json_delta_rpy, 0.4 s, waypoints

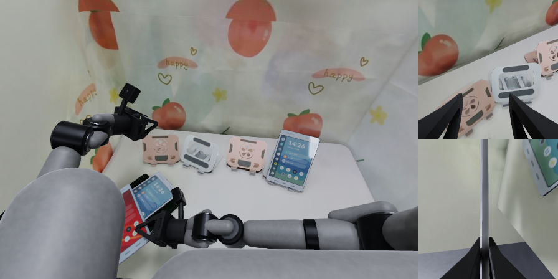R 281 248 128, 13 96 -26, 9 -27 -96, 7. L 565 261 257, 70 -51 -49, -59 -81 0, 47. Base. Camera 66 65 675, 71 1 -71, 1 -100 0

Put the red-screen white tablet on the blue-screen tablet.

{"right": {"position": {"x": -0.2, "y": 0.0, "z": 0.0}, "grip": 0.00}, "left": {"position": {"x": -0.1, "y": -0.2, "z": -0.2}}, "base": {"forward": 19.2, "left": -2.6, "turn_left": 0.0}}
